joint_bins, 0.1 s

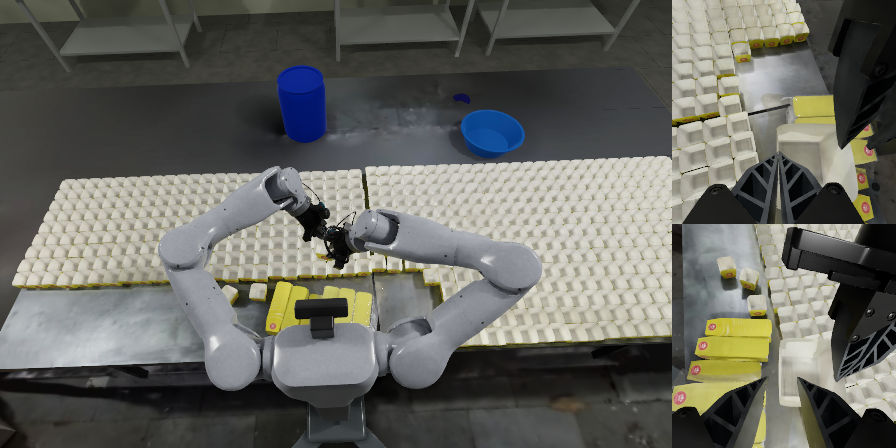R joints 48 -38 -34 -128 99 43 12, 333 -11 356, 24 51 -82, 96 -26 12, 22. L joints -19 -57 16 -84 -57 29 -72, 392 -5 330, -23 -49 -84, -96 26 11, 0. Camera -189 -34 1304, 55 0 -84, -4 -100 -2

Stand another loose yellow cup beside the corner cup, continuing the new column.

130 123 123 128 130 123 125 68 128 128 128 128 128 128 128 0
